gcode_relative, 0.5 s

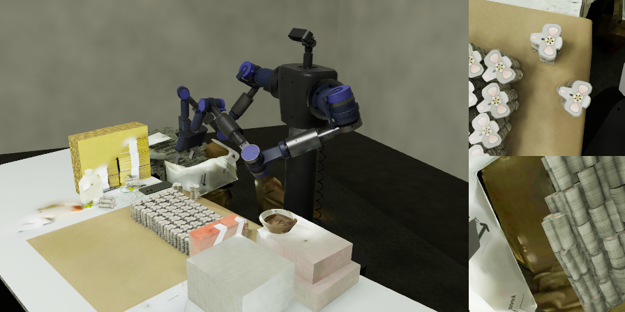R 422 -483 131, 1 -2 -100, 1 -100 2, 90. L 529 -78 215, 23 -36 -90, -84 -54 0, 90. Camera 942 1735 904, -32 -88 -34, -94 34 0

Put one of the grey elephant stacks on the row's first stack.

T2 G91 G1 X23.9 Y-45.5 Z-95.4 A0.0 B1.1 C-16.9 S90.0
